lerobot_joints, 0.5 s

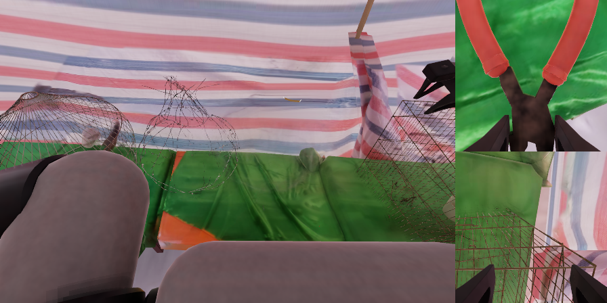R joints -29 84 -6 -86 8 -19 -84, 515 -482 466, 26 19 -95, 96 5 28, 53. L joints -7 81 -45 -79 51 -1 -24, 344 498 75, 41 -18 -90, -40 -92 0, 31. Torso joints 360. Base. Camera 64 62 735, 69 0 -72, 0 -100 1
{"right_j1.pos": -29.4, "right_j2.pos": 84.1, "right_j3.pos": -5.9, "right_j4.pos": -86.3, "right_j5.pos": 8.1, "right_j6.pos": -18.6, "right_j7.pos": -83.6, "right_grip.pos": 58, "left_j1.pos": -7.4, "left_j2.pos": 81.3, "left_j3.pos": -45.2, "left_j4.pos": -78.8, "left_j5.pos": 51.1, "left_j6.pos": -0.6, "left_j7.pos": -24.0, "left_grip.pos": 35, "t1.pos": 360.0, "forward.pos": 0.0, "left.pos": 0.0, "turn_left.pos": 0.0}

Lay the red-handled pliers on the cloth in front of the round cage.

{"right_j1.pos": -29.4, "right_j2.pos": 84.1, "right_j3.pos": -5.9, "right_j4.pos": -86.3, "right_j5.pos": 8.1, "right_j6.pos": -18.6, "right_j7.pos": -83.6, "right_grip.pos": 59, "left_j1.pos": -5.4, "left_j2.pos": 71.6, "left_j3.pos": -38.8, "left_j4.pos": -68.1, "left_j5.pos": 44.8, "left_j6.pos": -0.6, "left_j7.pos": -28.6, "left_grip.pos": 0, "t1.pos": 360.0, "forward.pos": -0.1, "left.pos": 0.3, "turn_left.pos": 0.0}
